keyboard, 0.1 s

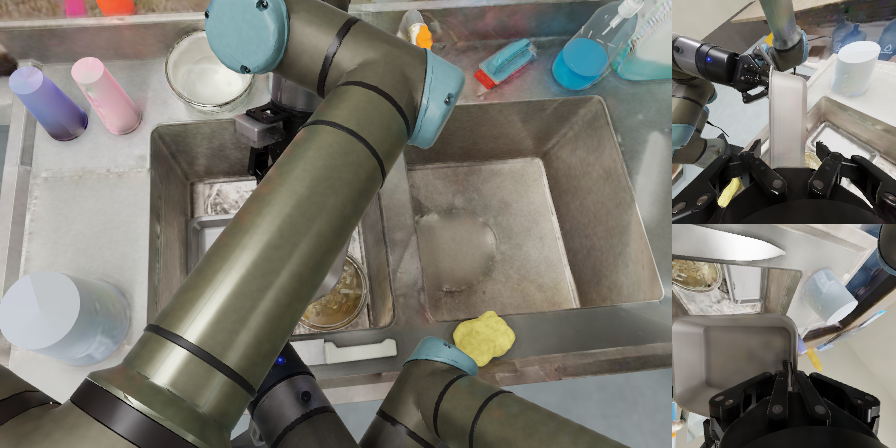R -121 621 105, -52 47 71, -84 -43 -33, 5. L -41 625 210, -12 76 -63, -73 36 58, 88. Camera 1175, 4 95 32, 100 -4 0

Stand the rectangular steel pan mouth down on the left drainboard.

R> x5 L> x4
